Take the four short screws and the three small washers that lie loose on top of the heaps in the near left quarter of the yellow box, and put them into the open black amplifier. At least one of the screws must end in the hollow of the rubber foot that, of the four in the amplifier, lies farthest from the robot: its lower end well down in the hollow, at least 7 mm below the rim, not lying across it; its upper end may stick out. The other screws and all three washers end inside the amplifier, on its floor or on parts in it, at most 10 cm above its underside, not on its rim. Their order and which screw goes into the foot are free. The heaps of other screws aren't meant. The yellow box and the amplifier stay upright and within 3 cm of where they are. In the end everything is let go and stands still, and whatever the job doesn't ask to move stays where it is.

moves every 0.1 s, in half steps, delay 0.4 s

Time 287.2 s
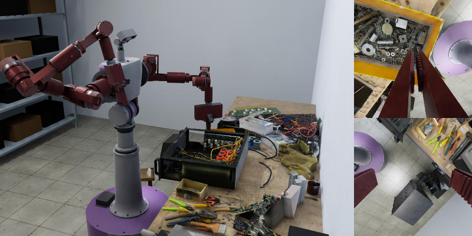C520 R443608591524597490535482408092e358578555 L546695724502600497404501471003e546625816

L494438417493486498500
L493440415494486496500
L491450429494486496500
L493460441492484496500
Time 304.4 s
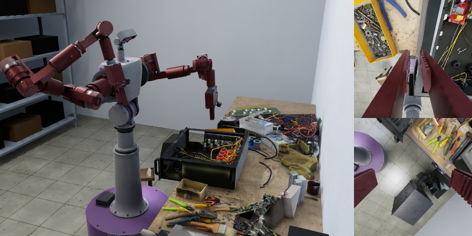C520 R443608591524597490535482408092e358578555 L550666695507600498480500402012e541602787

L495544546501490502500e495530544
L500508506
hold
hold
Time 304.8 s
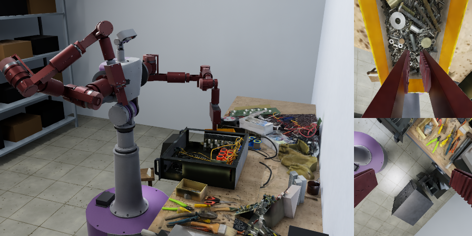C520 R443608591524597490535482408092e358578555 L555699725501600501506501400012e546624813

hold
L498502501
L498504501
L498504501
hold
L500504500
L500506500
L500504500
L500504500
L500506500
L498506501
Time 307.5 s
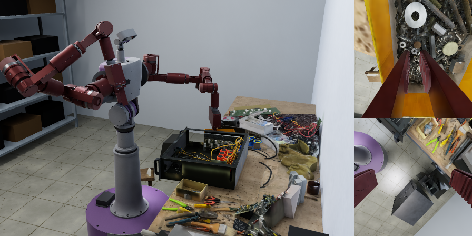C520 R443608591524597490535482408092e358578555 L555705728500600500509500400012e545628818

hold
hold
hold
L501500502500500500495
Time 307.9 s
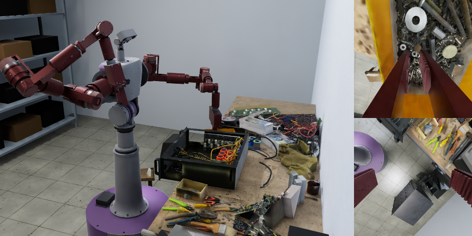C520 R443608591524597490535482408092e358578555 L556705728500600500509500400012e545628818

L500500500500500500495
L500500500500500500495
L500500500500500500495
L500500500500500500495
L500500500500500500506
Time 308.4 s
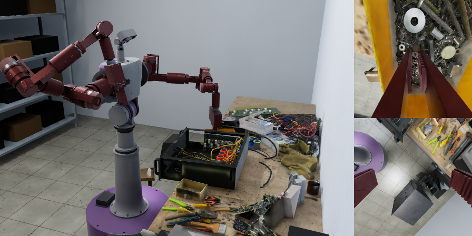C520 R443608591524597490535482408092e358578555 L556705728500600500509500400006e545628818

hold
L499492498
L498482494
L496464482499510496500
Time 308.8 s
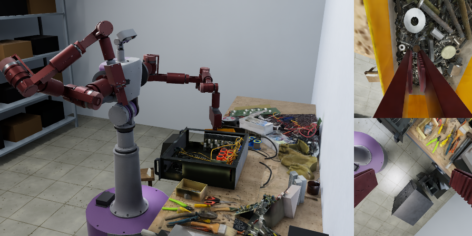C520 R443608591524597490535482408092e358578555 L556705728500600500509500400005e545628818

L494450470500520494500
L489438451499520492500
L483428436497520492500
L479428429497522492500
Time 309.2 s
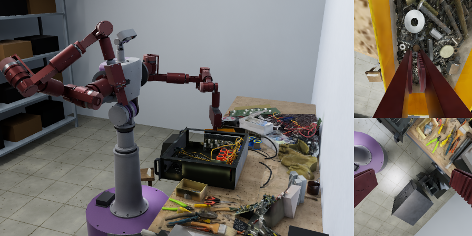C520 R443608591524597490535482408092e358578555 L556702727501600500508500400006e545627817

L477432425499522492500
L476436422499522492500
L475438420499522492500
L473440420499522492500
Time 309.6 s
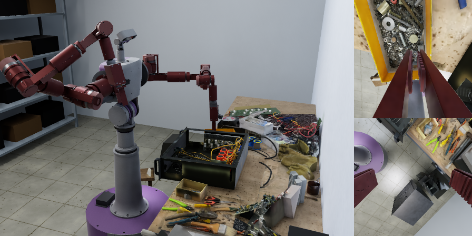C520 R443608591524597490535482408092e358578555 L554689716507600499492499400006e546619807

L473440420499522492500
L477450432497522492500
L480460444497522492500
L489480470501512496500
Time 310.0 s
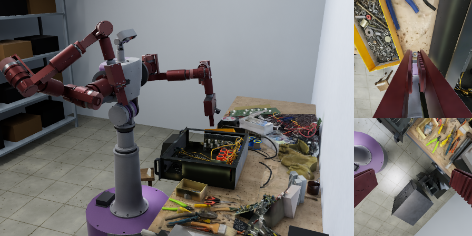C520 R443608591524597490535482408092e358578555 L549677702512599497477500403006e544612794

L497496492
hold
hold
hold
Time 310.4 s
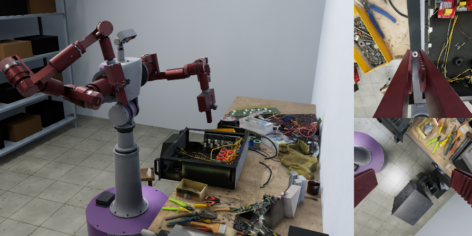C520 R443608591524597490535482408092e358578555 L544666687516598494461501408006e540604781

L497518480498506501500e496506489
L489568429496520501500e484522455
L478622374495538498500e465540415
L468650348493550492500e449554395
L462646348489554487500e440556398
L463618373489548487500e442548417
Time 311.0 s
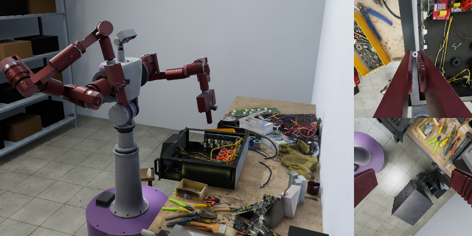C520 R443608591524597490535482408092e358578555 L544669682517598492456500410006e538605777

L474574422494530489500e459532447
L487528471498510494500e481512477
L496504495
hold
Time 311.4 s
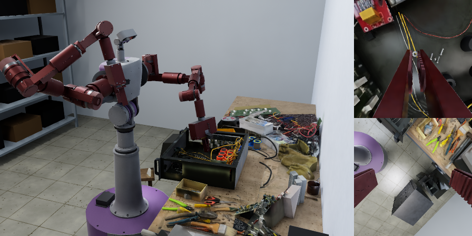C520 R443608591524597490535482408092e358578555 L538698651518596479426499432006e529614758

hold
hold
L500504500
L500508500
